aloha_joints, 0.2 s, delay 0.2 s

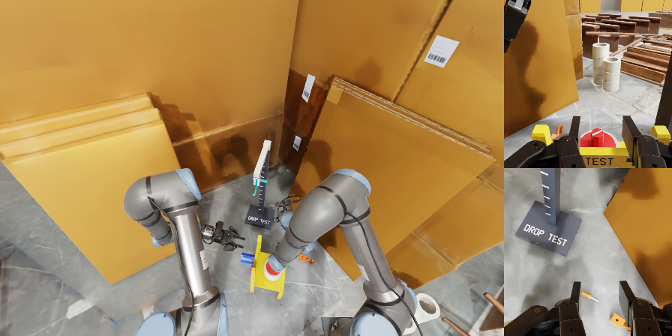R joints -50 -135 -128 15 64 25, 571 -156 508, 55 -11 -83, 9 -98 19, 37. L joints -71 -144 -116 -70 32 154, 434 84 477, -16 -95 -26, -99 17 -1, 40. Camera -73 52 1576, 70 -1 -72, 0 -100 2
[-1.233, -2.521, -2.026, -1.227, 0.566, 2.697, 0.45, -0.872, -2.351, -2.227, 0.269, 1.123, 0.437, 0.42]

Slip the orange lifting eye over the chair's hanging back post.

[-1.156, -2.690, -2.149, -1.019, 0.667, 2.782, 0.67, -1.087, -2.600, -2.167, 0.415, 1.387, 0.891, 0.42]
